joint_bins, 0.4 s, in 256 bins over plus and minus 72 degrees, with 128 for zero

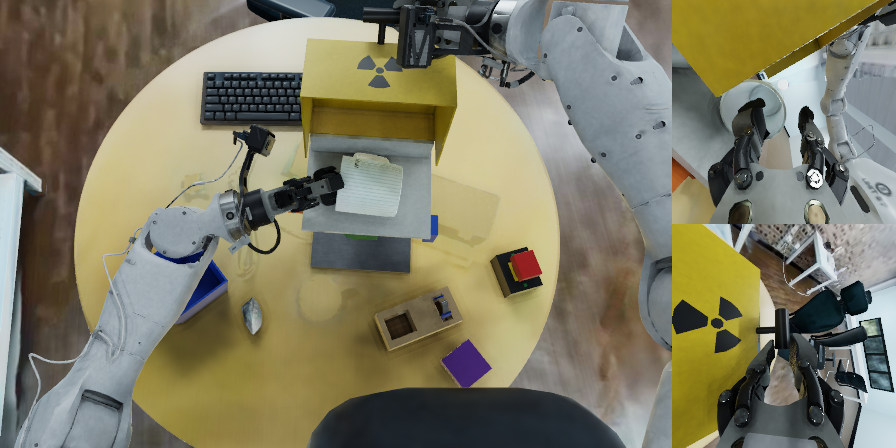R joints 16 -67 0 -44 -60 -47 -9, 689 -59 442, 50 74 -45, 71 -6 70, 20. L joints 48 -61 -50 -73 -36 -25 -49, 507 34 295, 26 -96 14, -35 4 93, 43. Camera 182 41 1030, 33 -1 -94, -2 -100 0

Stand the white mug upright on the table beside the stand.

128 128 128 128 128 128 128 0 127 126 129 128 130 129 130 89
